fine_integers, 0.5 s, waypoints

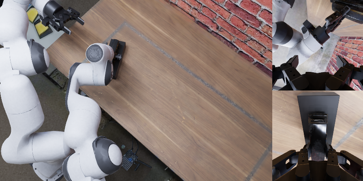R 531 380 110, 38 18 -91, -42 91 0, 31. L 473 522 295, 6 -99 -14, 91 11 -40, 85. Camera 184 -79 1325, 22 19 -96, 65 -76 0
53078,38009,11028,-5838,26506,1284,3076,47330,52230,29508,10077,16516,-13766,8495

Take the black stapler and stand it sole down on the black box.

53041,37857,11004,-5942,26483,1365,0,47307,52199,29572,10072,16501,-13791,8500
